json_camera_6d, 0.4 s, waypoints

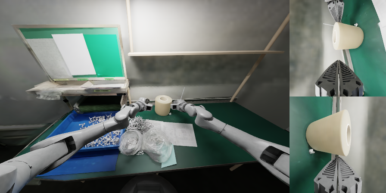R 302 68 845, -6 -7 100, -4 -100 -7, 0. L 35 41 791, 38 -14 91, -14 97 21, 0. Base. Camera 652, -1 -84 -54
{"right": {"position": [0.302, 0.068, 0.845], "rotation": [-0.997, 0.045, -0.055, -0.041, -0.996, -0.074], "gripper": 0.000}, "left": {"position": [0.035, 0.041, 0.791], "rotation": [0.915, 0.205, -0.347, -0.137, 0.968, 0.210], "gripper": 0.000}, "base": [0.000, 0.000, 0.000]}

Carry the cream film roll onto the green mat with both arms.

{"right": {"position": [0.302, 0.064, 0.845], "rotation": [-0.997, 0.046, -0.054, -0.041, -0.996, -0.079], "gripper": 0.000}, "left": {"position": [0.035, 0.041, 0.791], "rotation": [0.916, 0.204, -0.347, -0.136, 0.968, 0.210], "gripper": 0.000}, "base": [0.000, 0.000, 0.000]}
